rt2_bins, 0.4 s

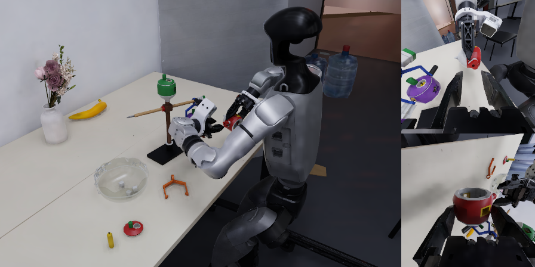R 211 -60 120, 30 68 -67, 7 69 72, 60. L 221 13 140, -23 -92 -31, -94 29 -17, 33. Camera -264 889 718, 46 -72 -52, -84 -54 0

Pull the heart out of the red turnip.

0 128 128 128 127 127 128 121 127 124 128 128 130 128 153
